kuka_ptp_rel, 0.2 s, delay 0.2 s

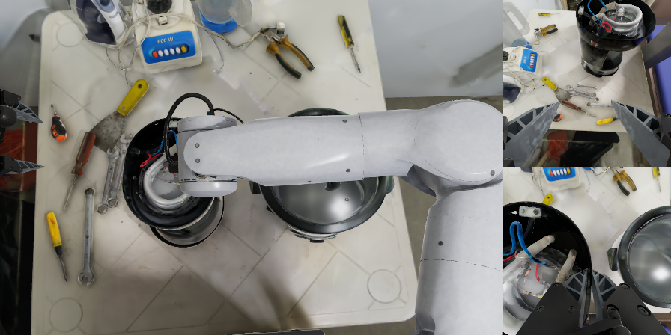R joints 1 -74 -7 -104 167 -2 -83, 361 56 268, 22 0 -98, -4 -100 0, 3. L joints 137 33 -105 -73 -60 -13 -68, 415 365 298, 4 -47 -88, -100 -9 0, 82. Camera 95 10 1150, 29 -2 -96, -6 -100 0

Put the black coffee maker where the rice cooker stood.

R: PTP_REL {A1 0.89, A2 -1.33, A3 -3.22, A4 -1.07, A5 0.17, A6 -1.37, A7 3.09}
R: GRIP(0.0)
L: GRIP(82.5)
